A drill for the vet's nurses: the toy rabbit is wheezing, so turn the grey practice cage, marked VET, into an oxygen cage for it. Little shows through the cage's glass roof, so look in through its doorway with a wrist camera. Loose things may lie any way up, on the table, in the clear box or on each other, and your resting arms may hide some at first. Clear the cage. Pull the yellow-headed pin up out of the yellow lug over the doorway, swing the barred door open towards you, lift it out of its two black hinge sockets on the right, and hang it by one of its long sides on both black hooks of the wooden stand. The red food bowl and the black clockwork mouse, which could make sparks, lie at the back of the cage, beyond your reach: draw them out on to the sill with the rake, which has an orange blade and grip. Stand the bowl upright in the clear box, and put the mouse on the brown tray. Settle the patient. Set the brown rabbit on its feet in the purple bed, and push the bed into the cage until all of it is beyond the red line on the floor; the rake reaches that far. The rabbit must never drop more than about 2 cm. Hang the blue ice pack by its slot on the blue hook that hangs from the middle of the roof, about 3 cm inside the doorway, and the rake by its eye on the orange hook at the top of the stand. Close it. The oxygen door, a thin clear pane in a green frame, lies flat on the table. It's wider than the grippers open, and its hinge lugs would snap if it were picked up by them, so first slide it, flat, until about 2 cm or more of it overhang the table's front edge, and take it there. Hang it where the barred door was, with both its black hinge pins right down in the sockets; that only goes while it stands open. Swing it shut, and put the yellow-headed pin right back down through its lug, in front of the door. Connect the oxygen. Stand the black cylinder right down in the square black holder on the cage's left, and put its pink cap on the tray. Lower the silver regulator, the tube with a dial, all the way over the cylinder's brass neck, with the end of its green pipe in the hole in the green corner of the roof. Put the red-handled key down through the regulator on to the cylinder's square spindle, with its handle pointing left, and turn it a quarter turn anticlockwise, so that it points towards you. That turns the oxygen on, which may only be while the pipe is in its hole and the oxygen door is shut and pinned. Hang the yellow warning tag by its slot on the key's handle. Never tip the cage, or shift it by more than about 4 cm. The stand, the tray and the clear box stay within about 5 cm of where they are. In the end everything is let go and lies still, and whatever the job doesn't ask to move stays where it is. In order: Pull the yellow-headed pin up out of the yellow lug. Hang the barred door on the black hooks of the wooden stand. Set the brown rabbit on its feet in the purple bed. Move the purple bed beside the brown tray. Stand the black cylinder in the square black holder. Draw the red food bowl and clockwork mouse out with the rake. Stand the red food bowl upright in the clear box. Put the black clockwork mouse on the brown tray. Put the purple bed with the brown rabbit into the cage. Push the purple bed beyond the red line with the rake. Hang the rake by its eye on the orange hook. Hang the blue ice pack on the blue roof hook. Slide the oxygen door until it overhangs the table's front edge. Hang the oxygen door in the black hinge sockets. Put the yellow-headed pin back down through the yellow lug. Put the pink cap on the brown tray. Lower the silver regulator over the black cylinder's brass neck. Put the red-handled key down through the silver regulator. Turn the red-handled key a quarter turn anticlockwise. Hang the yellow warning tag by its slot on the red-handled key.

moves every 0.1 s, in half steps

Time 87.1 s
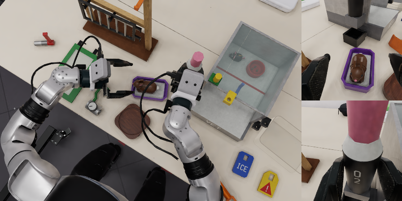C576 R530677317531528591595502467041e535671234 L490686311596526509510501400077e418674269

R489506505504498495490
R489498505504498495490
R489494505504498495490
R488494503
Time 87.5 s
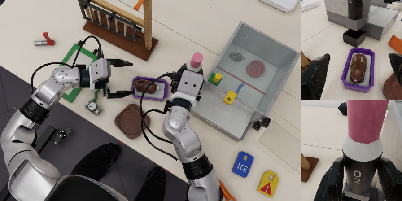C576 R530678317531527591594501467041e534672234 L490686311596526509510501400077e418674269

R488494503
R488494503
R488492503
R488492503
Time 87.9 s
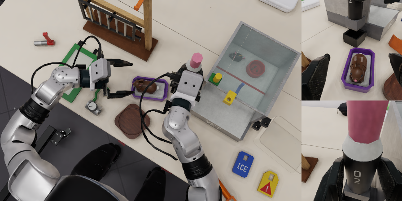C576 R530678317532527591594501467041e534672234 L490686311596526509510501400077e418674269

R489492505
R489492505
R489494505
R488492503
R488492503
R488492503
R488492503
R488492503
R491492504
R492494503
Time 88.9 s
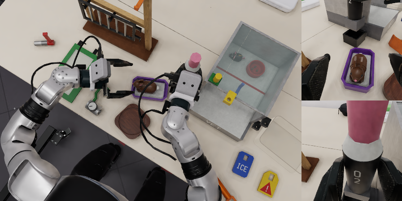C576 R530678317531526591595500468041e534672234 L490686311596526509510500400077e418674269

R495494503
R497494502
R498496501
R498496501
R498496501
R498496501
R498496501
R498496501
R497498499
R496500498502496499490
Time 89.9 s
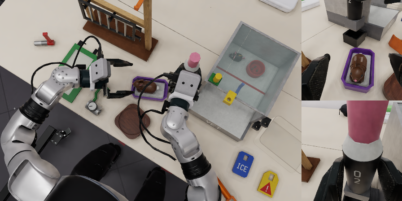C576 R529677317531526592595500468041e534672234 L490686311596526509510500400077e418674269

R496500498
hold
R499510498
R502516499
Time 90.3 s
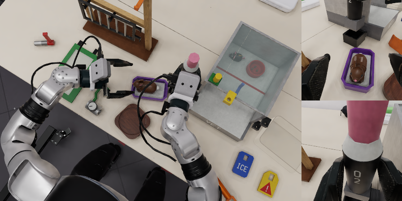C576 R528678317529525592595500470041e534672233 L490686311596526509510500400077e418674269

R502518499
R503520501
R502520499
R502520499
